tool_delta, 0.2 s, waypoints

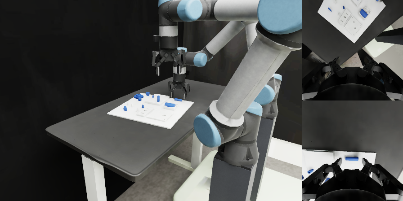R 173 491 1320, 1 100 -1, 91 -1 -42, 72. L 74 239 931, 3 100 -3, 98 -2 22, 85. Camera 527, 0 37 93, 100 0 0

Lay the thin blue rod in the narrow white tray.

R500500504500500501501 L500500500
